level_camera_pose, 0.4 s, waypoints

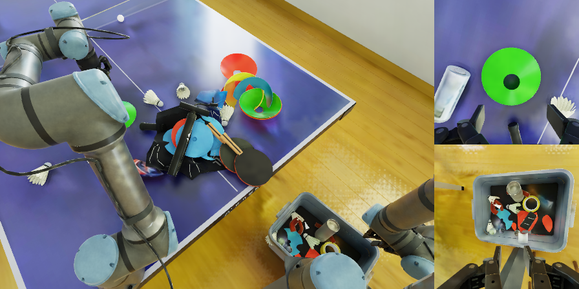R 603 1050 251, -22 95 21, 69 31 -66, 36. L -468 738 770, 0 100 -1, 49 1 87, 88. Camera 922, 0 83 55, 100 0 0
R651763313478595521569531434036 L383685442500600499549501587088

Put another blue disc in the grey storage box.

R648759315478595521569531434036 L383685442500600500549500587088
